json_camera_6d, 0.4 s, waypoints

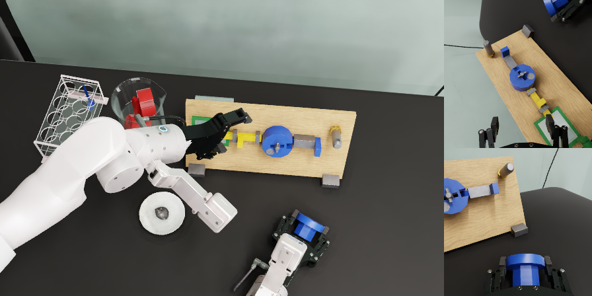R 156 144 1017, 52 -65 55, 85 47 -24, 54. L 15 -24 942, 65 -12 75, -53 63 57, 71. Camera 1007, 0 -44 -90
{"right": {"position": [0.156, 0.144, 1.017], "rotation": [0.106, -0.594, -0.798, 0.847, 0.474, -0.240], "gripper": 0.054}, "left": {"position": [0.015, -0.024, 0.942], "rotation": [0.539, 0.769, -0.345, -0.535, 0.628, 0.565], "gripper": 0.071}}

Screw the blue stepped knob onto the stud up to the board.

{"right": {"position": [0.158, 0.138, 1.006], "rotation": [0.114, -0.599, -0.793, 0.847, 0.476, -0.237], "gripper": 0.042}, "left": {"position": [0.015, -0.024, 0.942], "rotation": [0.540, 0.768, -0.345, -0.534, 0.629, 0.565], "gripper": 0.071}}
